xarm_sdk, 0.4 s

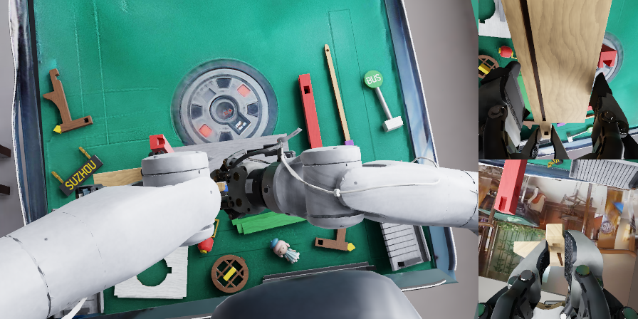R 323 72 296, 16 70 -70, -98 2 -21, 14. L 337 154 314, 20 25 -95, 98 0 21, 64. Camera 216 33 1147, 17 -2 -98, -13 -99 0
right.set_servo_cartesian([322.6, 72.1, 296.2, -163.4, 43.4, -79.6])
right.set_gripper_position(101)
left.set_servo_cartesian([337.3, 153.6, 314.4, 167.6, -13.9, 93.1])
left.set_gripper_position(450)

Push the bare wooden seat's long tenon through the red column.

right.set_servo_cartesian([322.5, 72.1, 296.2, -163.5, 43.4, -79.6])
right.set_gripper_position(225)
left.set_servo_cartesian([337.4, 154.3, 314.2, 167.6, -13.9, 93.1])
left.set_gripper_position(157)
